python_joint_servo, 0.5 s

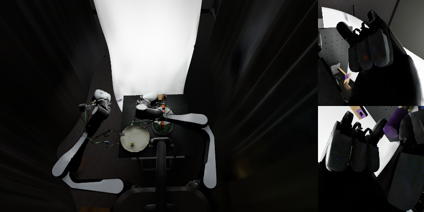R joints 3 -113 78 -59 -91 6, 460 51 197, 8 24 -97, -95 30 0, 21, tips 39 95 68, 43 51 75, 23 76 1, 39 72 -12, 53 71 -25. L joints -12 -39 56 52 50 46, 473 365 217, 0 0 -100, 100 0 0, 28, tips 33 -100 76, 36 -50 82, 15 -76 10, 30 -76 -4, 44 -76 -15. Camera -127 35 1157, 54 -3 -84, -4 -100 1
right.servo_j([0.059, -1.965, 1.354, -1.025, -1.589, 0.110])
right.gripper.move(0.021)
right.move_thumb(0.039, 0.095, 0.068)
right.move_index(0.043, 0.051, 0.075)
right.move_middle(0.023, 0.076, 0.001)
right.move_ring(0.039, 0.072, -0.012)
right.move_little(0.053, 0.071, -0.025)
left.servo_j([-0.217, -0.677, 0.973, 0.899, 0.868, 0.809])
left.gripper.move(0.028)
left.move_thumb(0.033, -0.100, 0.076)
left.move_index(0.036, -0.050, 0.082)
left.move_middle(0.015, -0.076, 0.010)
left.move_ring(0.030, -0.076, -0.004)
left.move_little(0.044, -0.076, -0.015)

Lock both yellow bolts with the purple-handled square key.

right.servo_j([0.104, -1.937, 1.318, -0.989, -1.559, 0.056])
right.gripper.move(0.000)
left.servo_j([-0.214, -0.675, 0.961, 0.900, 0.862, 0.811])
left.gripper.move(0.033)
left.move_ring(0.031, -0.076, -0.004)
